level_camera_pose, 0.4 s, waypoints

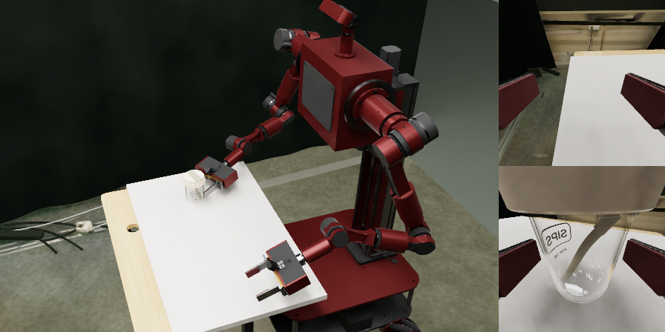R -200 1245 1668, -65 17 -74, -75 0 66, 92. L 18 1202 1130, -88 37 -30, -32 1 95, 92. Camera 1291, 0 56 83, 100 0 0
R450811667435517426425500566092 L505800533412537470468501595092

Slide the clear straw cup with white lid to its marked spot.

R448812665435517426425499566049 L505801533
